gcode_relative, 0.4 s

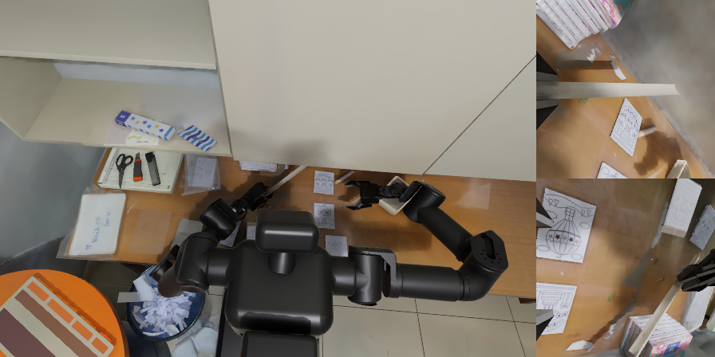R 373 -271 176, 22 66 -72, 93 10 37, 74. L 396 51 118, 65 -58 -49, -73 -64 -22, 17. Camera -176 37 1209, 51 2 -86, 7 -100 2

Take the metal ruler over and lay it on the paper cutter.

T1 G91 G1 X-0.2 Y-0.5 Z-0.9 A0.0 B0.2 C-0.2 S74.4
T2 G91 G1 X2.2 Y59.3 Z2.5 A-8.9 B1.5 C13.4 S0.0
